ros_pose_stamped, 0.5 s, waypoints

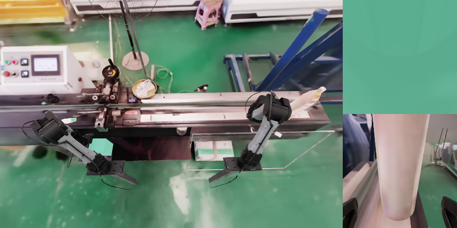R 321 -699 97, 0 -100 -5, -100 0 0, 98. L 167 564 -93, 4 -14 -99, 100 -1 4, 97. Camera -179 20 957, 49 -1 -87, -3 -100 0
right_pose: {position: {x: 0.3206, y: -0.6985, z: 0.0967}, orientation: {x: 0.513, y: -0.511, z: 0.487, w: 0.489}}
right_gripper: {position: 0.0976}
left_pose: {position: {x: 0.1673, y: 0.5636, z: -0.0935}, orientation: {x: 0.710, y: 0.700, z: -0.036, w: 0.062}}
left_gripper: {position: 0.0973}

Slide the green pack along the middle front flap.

right_pose: {position: {x: 0.3205, y: -0.6985, z: 0.0966}, orientation: {x: 0.513, y: -0.511, z: 0.487, w: 0.489}}
right_gripper: {position: 0.0981}
left_pose: {position: {x: 0.1535, y: 0.5695, z: -0.0032}, orientation: {x: 0.709, y: 0.699, z: -0.021, w: 0.090}}
left_gripper: {position: 0.0982}
